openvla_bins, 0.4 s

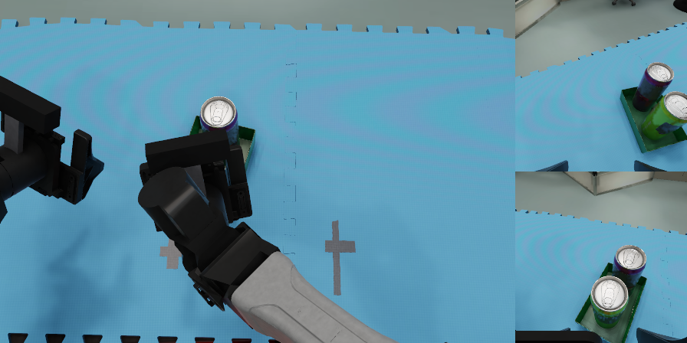R -81 25 794, -18 -54 83, 98 -19 9, 74. L -253 -20 797, 41 -43 80, 87 44 -21, 74. Camera 918, 0 -39 -92

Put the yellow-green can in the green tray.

129 130 121 128 129 128 254 128 128 128 128 128 128 253
